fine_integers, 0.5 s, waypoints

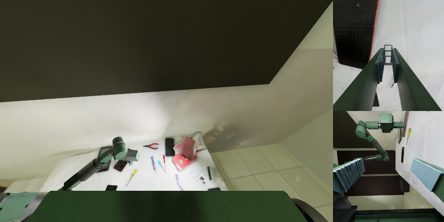R 180 -57 154, 19 98 -1, 0 -1 -100, 86. L 410 262 46, 0 0 -100, -10 -100 0, 13. Base. Camera 139 1 777, 75 0 -66, 0 -100 0
17987,-5653,15365,-15726,1556,-1526,8600,41012,26241,4569,-31334,1496,-71,1321,0,0,0

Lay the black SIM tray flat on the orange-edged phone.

17969,-5653,15357,-15709,1537,-1529,8600,42122,29942,4071,-31075,4660,-27,658,-2,15,1
